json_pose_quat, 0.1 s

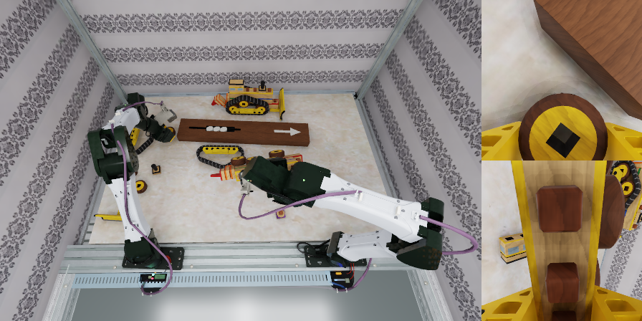R 217 -86 222, 68 4 -73, 72 15 68, 31. L 513 328 22, 31 -39 -87, -75 -66 2, 51. Camera -102 2 848, 49 1 -87, -1 -100 -1
{"right": {"position": [0.217, -0.086, 0.222], "rotation": [0.265, 0.601, 0.710, 0.253], "gripper": 0.031}, "left": {"position": [0.513, 0.328, 0.022], "rotation": [0.115, 0.881, -0.398, 0.230], "gripper": 0.051}}

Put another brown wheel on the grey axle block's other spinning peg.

{"right": {"position": [0.212, -0.085, 0.220], "rotation": [0.197, 0.671, 0.649, 0.300], "gripper": 0.000}, "left": {"position": [0.514, 0.323, 0.063], "rotation": [0.111, 0.882, -0.393, 0.236], "gripper": 0.011}}
